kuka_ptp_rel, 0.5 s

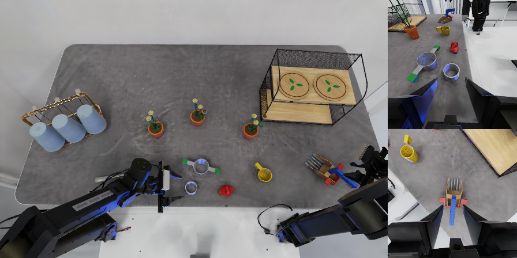R joints -61 96 78 -78 -23 -110, 193 -511 122, 24 28 -93, 75 -66 -1, 42. L joints -38 69 15 10 38 35, 142 59 49, 5 -83 -56, -100 -5 -2, 63. Camera -7 2 887, 41 1 -91, 1 -100 -1

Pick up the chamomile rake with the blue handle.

R: PTP_REL {A1 2.69, A2 -1.51, A3 -5.36, A4 6.67, A5 0.96, A6 6.04}
R: GRIP(42.1)
L: GRIP(64.2)
